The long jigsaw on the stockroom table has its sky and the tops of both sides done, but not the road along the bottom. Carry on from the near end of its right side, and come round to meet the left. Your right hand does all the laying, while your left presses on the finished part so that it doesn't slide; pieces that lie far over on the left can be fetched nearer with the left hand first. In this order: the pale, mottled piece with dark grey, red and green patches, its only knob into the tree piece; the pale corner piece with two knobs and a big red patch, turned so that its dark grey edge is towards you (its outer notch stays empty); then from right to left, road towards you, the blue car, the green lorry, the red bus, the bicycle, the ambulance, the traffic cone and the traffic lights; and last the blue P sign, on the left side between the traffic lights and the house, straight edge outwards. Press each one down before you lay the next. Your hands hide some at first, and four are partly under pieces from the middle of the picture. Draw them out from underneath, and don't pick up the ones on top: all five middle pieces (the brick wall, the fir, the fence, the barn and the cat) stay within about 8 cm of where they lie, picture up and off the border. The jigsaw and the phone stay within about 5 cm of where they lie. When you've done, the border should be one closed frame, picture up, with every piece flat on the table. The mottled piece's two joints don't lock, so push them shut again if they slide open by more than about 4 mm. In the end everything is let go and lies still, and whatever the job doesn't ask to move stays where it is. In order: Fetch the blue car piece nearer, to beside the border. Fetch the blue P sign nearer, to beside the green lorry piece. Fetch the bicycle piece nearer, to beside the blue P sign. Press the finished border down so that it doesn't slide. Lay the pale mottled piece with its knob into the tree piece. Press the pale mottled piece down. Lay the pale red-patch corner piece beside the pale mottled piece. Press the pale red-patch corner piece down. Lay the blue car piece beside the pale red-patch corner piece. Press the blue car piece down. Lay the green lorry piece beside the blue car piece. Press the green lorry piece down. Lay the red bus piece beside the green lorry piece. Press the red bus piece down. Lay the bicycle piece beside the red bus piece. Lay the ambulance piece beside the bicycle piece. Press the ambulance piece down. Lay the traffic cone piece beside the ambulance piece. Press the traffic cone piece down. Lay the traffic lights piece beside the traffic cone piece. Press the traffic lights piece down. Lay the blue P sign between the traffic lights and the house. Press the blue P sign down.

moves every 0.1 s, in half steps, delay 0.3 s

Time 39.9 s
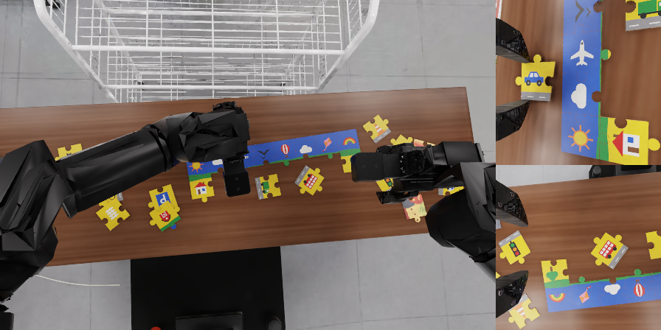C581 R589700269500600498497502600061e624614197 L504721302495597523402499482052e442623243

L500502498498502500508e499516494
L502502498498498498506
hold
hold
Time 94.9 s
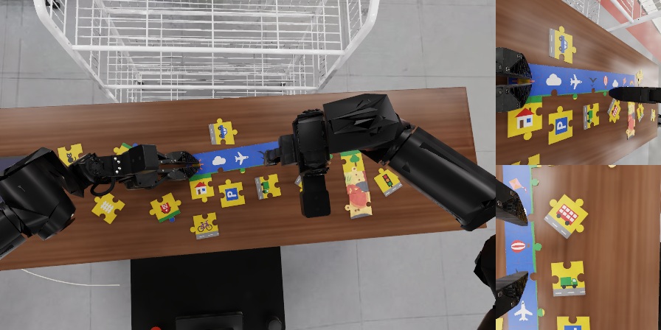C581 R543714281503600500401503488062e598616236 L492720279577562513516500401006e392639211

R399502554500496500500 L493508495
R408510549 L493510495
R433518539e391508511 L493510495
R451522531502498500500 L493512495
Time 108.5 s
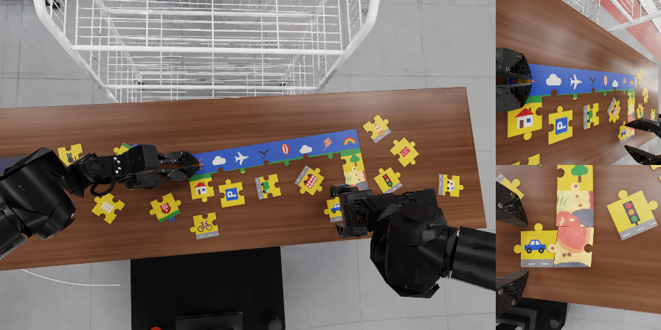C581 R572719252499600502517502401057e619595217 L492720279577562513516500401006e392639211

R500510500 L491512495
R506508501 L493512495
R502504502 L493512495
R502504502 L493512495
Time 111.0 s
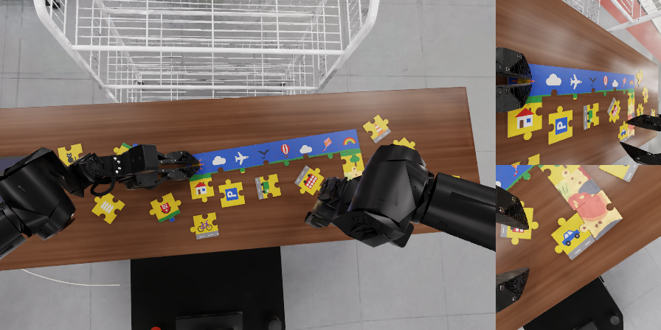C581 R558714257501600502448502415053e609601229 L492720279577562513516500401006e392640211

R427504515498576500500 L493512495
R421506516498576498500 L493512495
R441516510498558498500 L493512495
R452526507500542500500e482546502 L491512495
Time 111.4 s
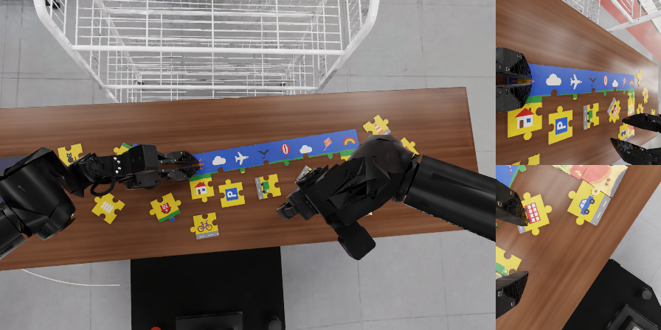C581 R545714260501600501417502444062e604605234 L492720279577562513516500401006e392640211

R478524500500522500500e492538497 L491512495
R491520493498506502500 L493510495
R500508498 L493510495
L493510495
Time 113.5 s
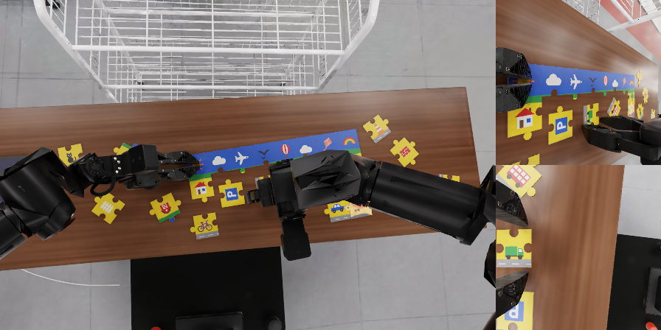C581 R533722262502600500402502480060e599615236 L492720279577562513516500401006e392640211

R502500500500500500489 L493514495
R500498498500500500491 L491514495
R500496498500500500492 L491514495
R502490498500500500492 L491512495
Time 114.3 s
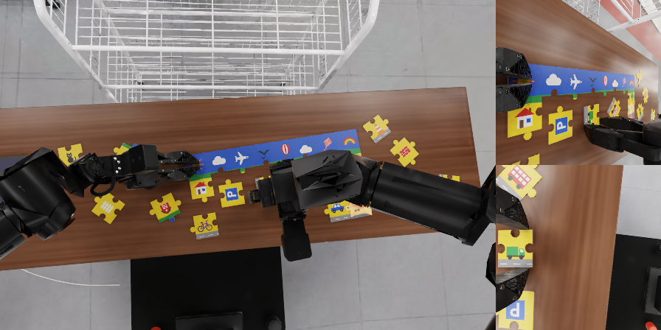C581 R533721262502600500402502481052e599614236 L492720279577562513516500401006e392640211

R500494500 L491512495
L491512495
L493512495
L493510495
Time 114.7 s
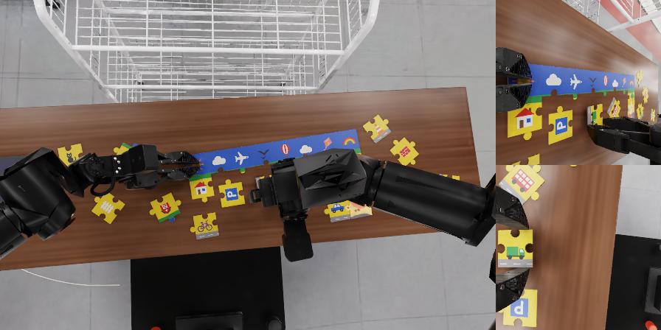C581 R533719262502600500402502481052e600613236 L492720279577562513516500401006e392640211

L493510495
L493510495
L493512495
R512488495500484500490 L493512495
R523476492500468500490 L493512495
R541480490500446500490 L491512495
R555490487500430498490 L491512495
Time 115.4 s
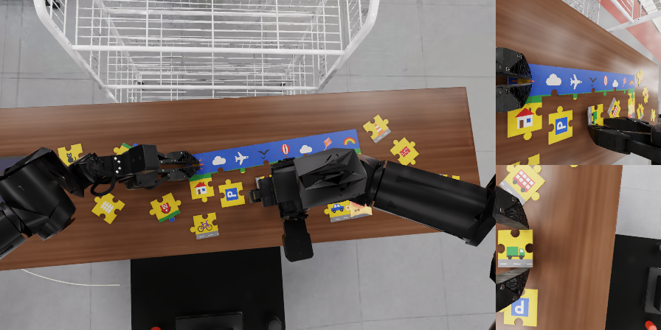C581 R534718261502600500402502478052e600613236 L492720279577563513516500401006e392639211

R568496481500418498490 L493512495
R570498479500410500490 L493512495
R572498475500406498490e537490466 L493512495
R570496473500404498490e548476455 L491514495
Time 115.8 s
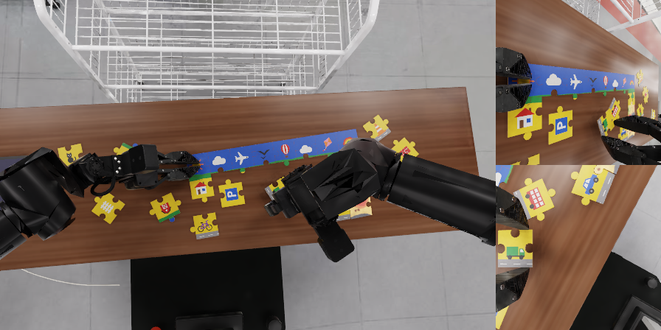C581 R543716259502600501420502439052e602608235 L492720279577563513516500401006e392639211

R565500469500406500490 L491514495
R569504469498408498490e555450442 L491514495
R549500467496428498490e541460452 L491514495
R543508466496438498490e534468458 L491514495
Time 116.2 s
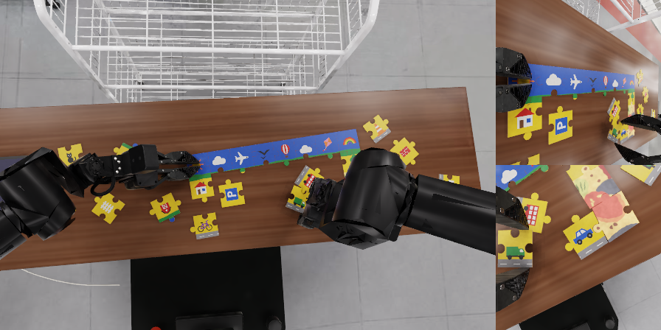C581 R555716256501600503467503406052e608604230 L492720279577562513516500401006e392639211

R535520468496450498490e525478467 L491514495
R524522480496476498490 L491514495
R507516491498494500490 L491514495
R502508500 L491514495
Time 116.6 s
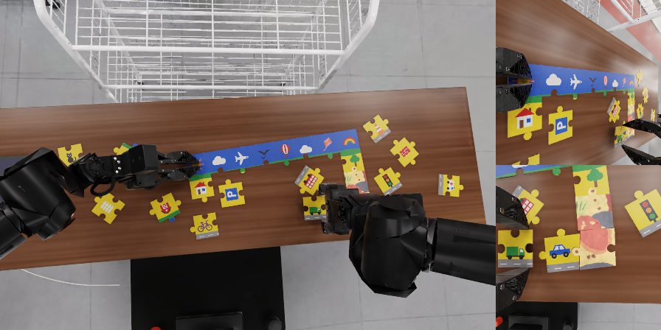C581 R564717253500600503510503401052e615598222 L492720279577562513516500401006e392640211

R502506498 L491514495
L491514495
L491514495
L491514495
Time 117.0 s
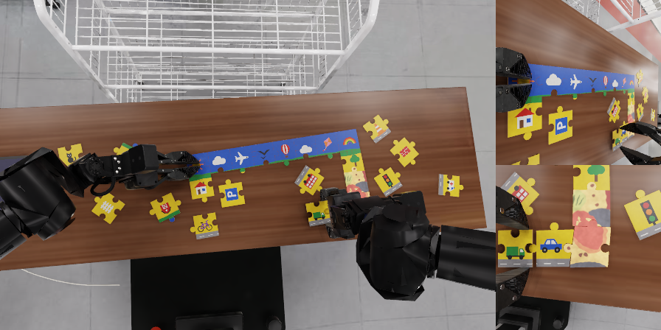C581 R566720251500600502517502401052e616598221 L492720279577562513516500401006e392640211

L491514495
L493514495
L491514495
L491514495
L491512495
R500502502 L491512495
R500504502 L493512495
L493512495
R500502500 L493512495
R500502500 L491512495
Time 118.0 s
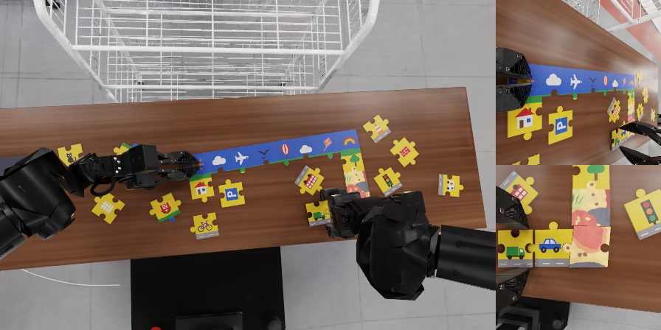C581 R566720251500600502517502401052e616598221 L492720279577562513516500401006e392640211

R500502500 L491512495
R500502500 L493512495
R500504500 L493512495
R500504500 L493512495
L491512495
L491512495
L493512495
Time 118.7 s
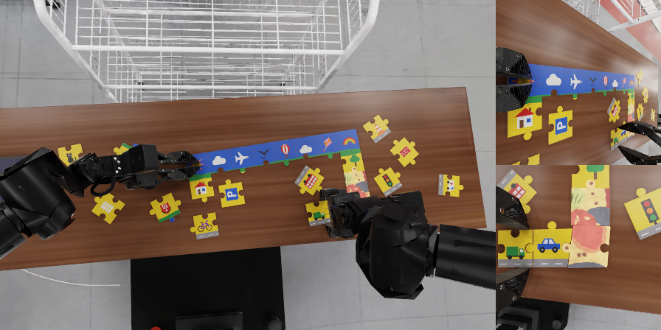C581 R566721251500600502517502401052e616598221 L492720279577562513516500401006e392640211

L493512495
L493512495
L491512495
L491512495
L493512495
R500500500500500500514 L493512495
R500500500500500500508 L493512495
R500500500500500500506 L491512495
R500498500 L491512495
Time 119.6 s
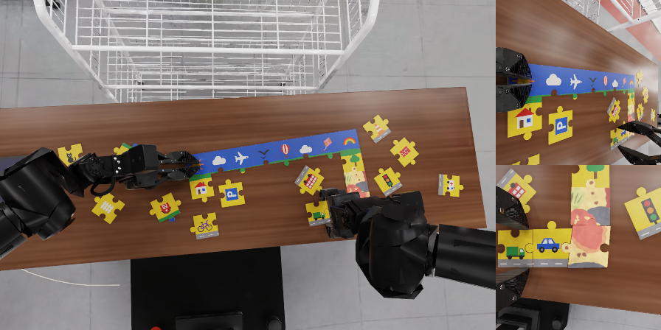C581 R566722251500600502517502401052e616599221 L492720279577562513516500401006e392640211

R500488500 L493512495
R500478500 L493512495
R500482500502500500469 L493512495
R500490500504500500469 L491512495
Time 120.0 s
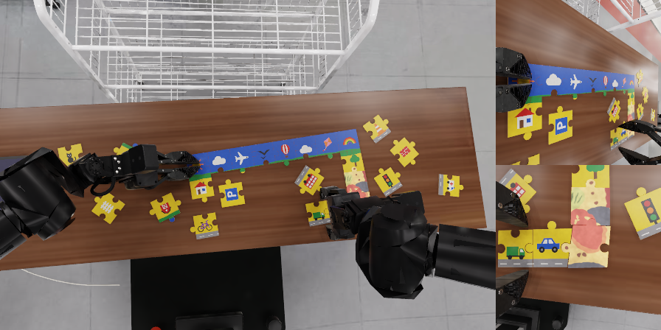C581 R566721251500600502517502401059e616598221 L492720279577562513516500401006e392640211

R502502498502502500475 L491512495
R502510500500502500490 L493512495
R502512498 L493512495
R500510500 L493512495
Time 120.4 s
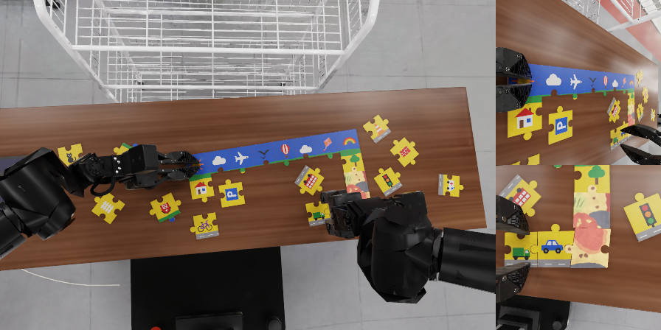C581 R566719251500600504517504402035e616597220 L492720279577562513516500401006e392640211

R500504498 L491512495
L491512495
L493512495
L493512493
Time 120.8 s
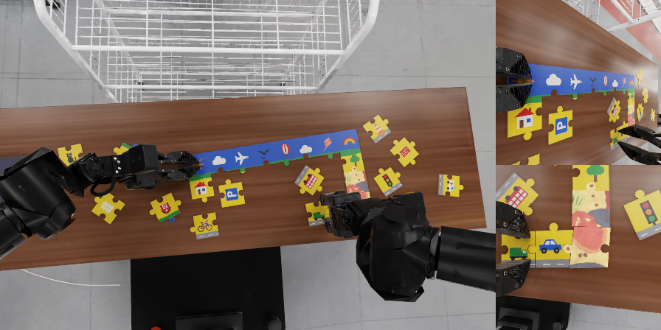C581 R566720251500600503516503401029e616598221 L492720279577562513516500401006e392640211

L493512495
L493512495
L493512495
L491512495
R502492498 L491512495
R502482498 L493512495
R498476502500516500508 L493512495
R495474509500532500508 L491512495
R488484517500556502515 L491512495
R488494521500574502512 L493512495
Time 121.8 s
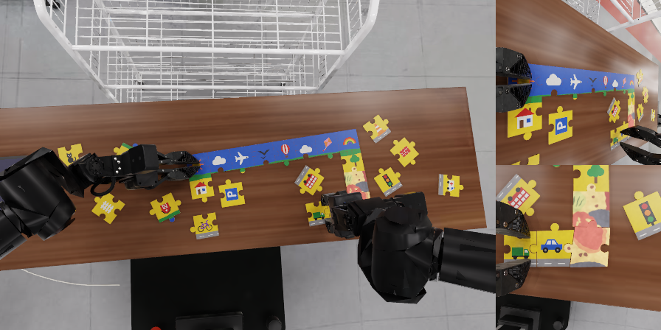C581 R566718251500600503514503401029e616598220 L492720279577562513516500401006e392639211

R486500525500586500517 L493512495
R485500528500596500512 L491512495
R485500528500606500517 L491512495
R485500530498618500512 L493512495
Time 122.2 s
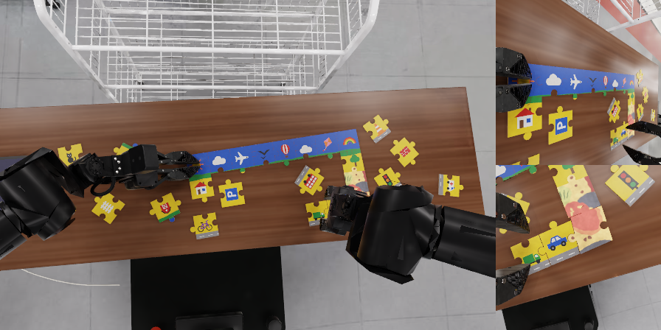C581 R564715253500600503472503404044e615602222 L492720279577562513516500401006e392639211

R487500533498624498508e503532488 L493512495
R493502533496626496500e508532477 L491512495
R496506524496620498500 L491512495
R494508517496606500500 L493512495
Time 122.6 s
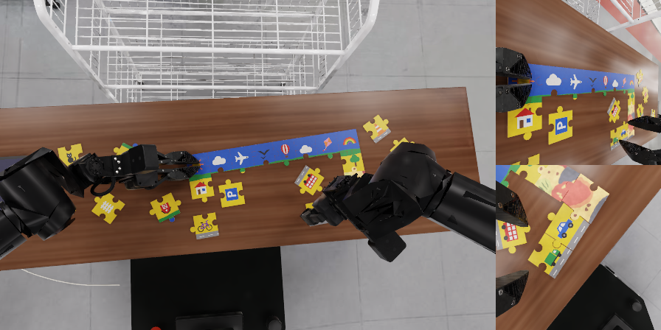C581 R559715258500600503420502439061e613608223 L492720279577562513516500401006e392639211

R487504511498590500500 L493512495
R485502512498580500500 L491512495
R487508507498560500500 L491512495
R490516505500544500500 L493512495
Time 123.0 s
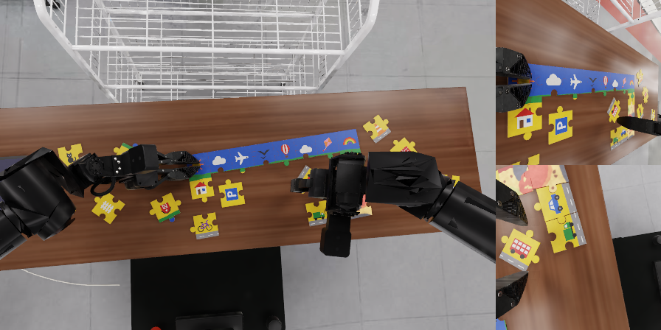C581 R557716264502600500402502518062e615613219 L492720279577562513516500401006e392639211

R492518499500522502500 L493512495
R496516496 L491512495
R498508498 L491514495
Re500510496 L493514495
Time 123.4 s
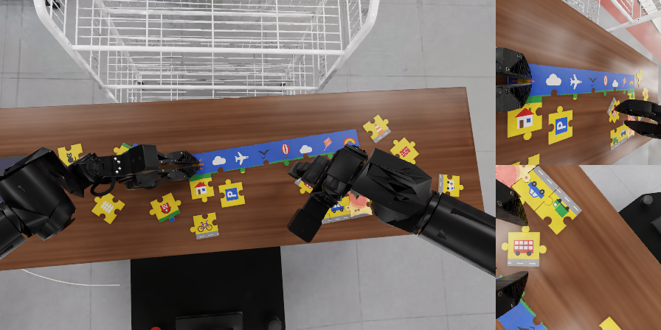C581 R555718267502600499417502556062e615615218 L492720279577562513516500401006e392640211

Re500510496 L491514495
L491512495
L491512495
L493512495
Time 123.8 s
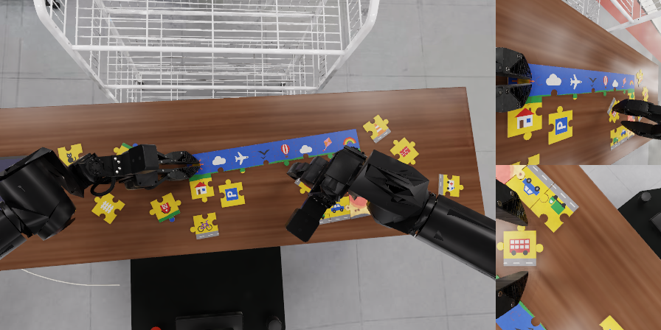C581 R555719266501600499418502557062e614617218 L492720279577562513516500401006e392640211

L493512495
L491512495
R500510500 L491512495
R502518500 L493512495
R502520498 L493512495
R502518496 L491512495
R500510498 L491512495
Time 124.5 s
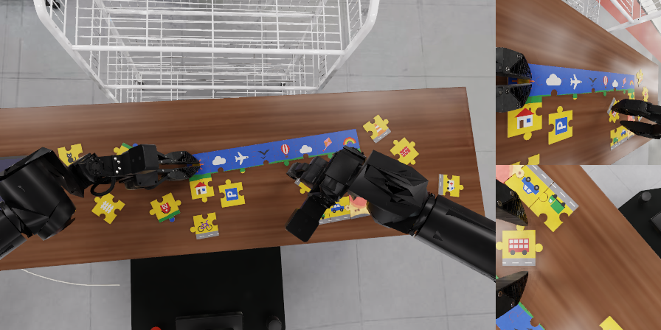C581 R555720267501600499417501556062e614618218 L492720279577562513516500401006e392640211

R500506498 L493512495
R498500498500500498493 L493512495
R498500498500500498493 L493512495
R498498498500500500489 L491512495
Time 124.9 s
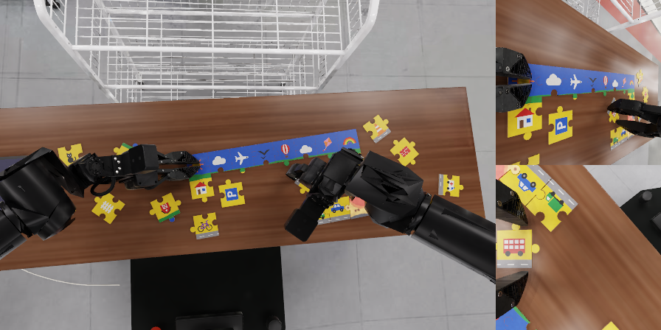C581 R555722266501600499417502556062e614619218 L492720279577562513516500401006e392640211

R500500496498500500492 L491512495
R502500496498500500488 L493512495
R502502496498500500490 L493512495
R502500496500500500492 L491512495
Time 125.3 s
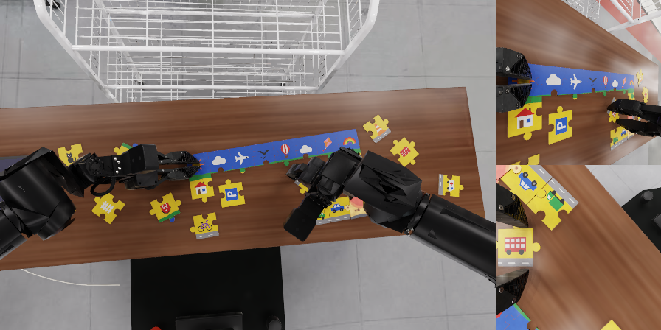C581 R555722267502600499417502556055e613619218 L492720279577562513516500401006e392640211

R502496496500500500492 L491512495
R502490496500500500492 L493512495
R502484498 L493512495
R500484500 L493512495
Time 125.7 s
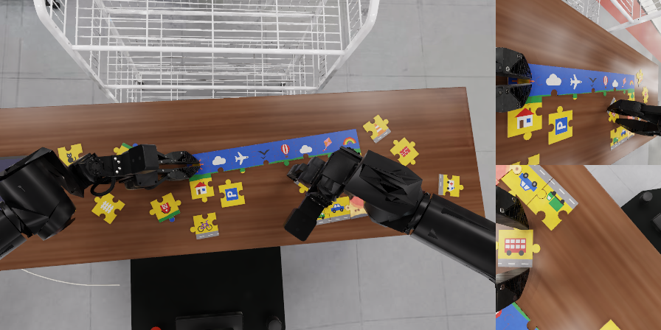C581 R555722267502600499417502556052e613618218 L492720279577562513516500401006e392640211

R500486502 L491512495
R500492502 L491512495
R502496502 L493512495
L493512495
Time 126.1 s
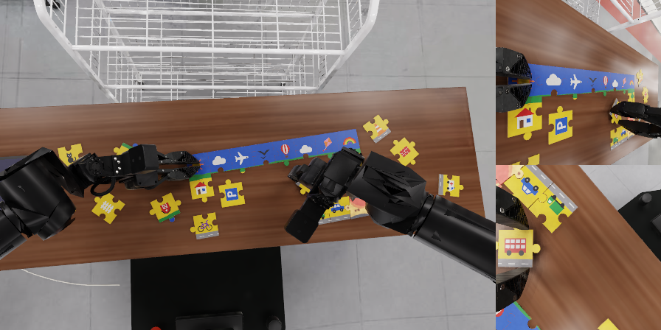C581 R555720266502600499417502556052e614618218 L492720279577562513516500401006e392640211

L491512495
L491512495
L493512495
L493512495
L493514495
L491514495
R497488494500484500490 L491514495
R497476490500466500490 L491512495
R499482486500442500490 L491512495
R502494482500426500490 L493512495
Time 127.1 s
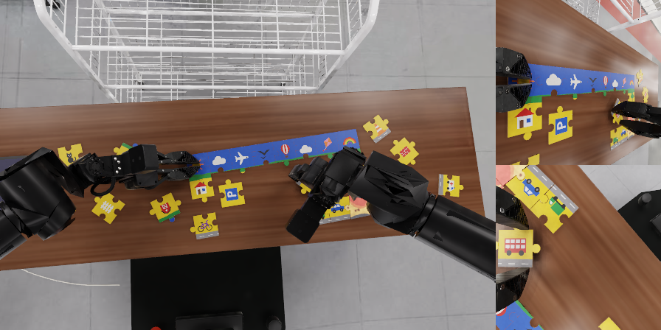C581 R555719266502600499416502554052e614617218 L492720279577562513516500401006e392640211

R504500480500414498490 L493512493
R500500478500404500490 L491512495
R496500478500400500490 L493512495
R500500478500402498490e478508526 L493512495
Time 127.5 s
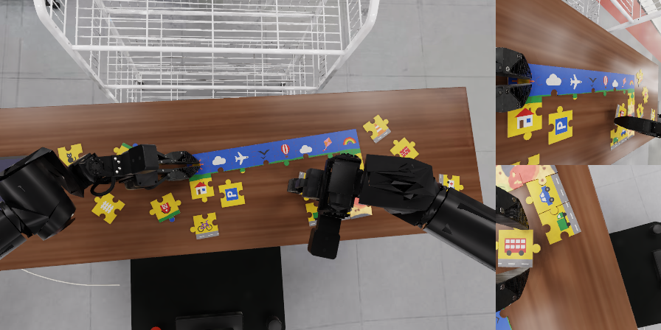C581 R555716262502600500401502512052e614614219 L492720279577562513516500401006e392640211

R496498476500402500490e480512522 L493512495
R491500473498402502490 L491512495
R491498471498400500490 L491512495
R489496471500398500490 L493512495
